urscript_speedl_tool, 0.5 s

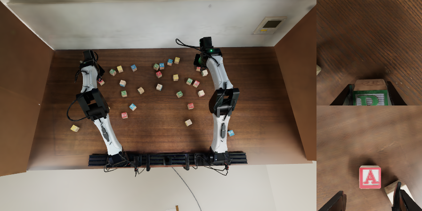R 275 849 544, 10 92 38, 97 -1 -25, 47. L -412 907 493, -30 92 26, 67 1 74, 30. Camera 933, 0 95 30, 100 0 0

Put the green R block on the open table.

speedl(in_tool([0.000, 0.000, 0.000, 0.00, 0.00, 0.00]), a=5) # right
rq_move(134) # right
speedl(in_tool([0.058, 0.012, -0.073, -0.04, 0.08, -0.01]), a=5) # left
rq_move(255) # left
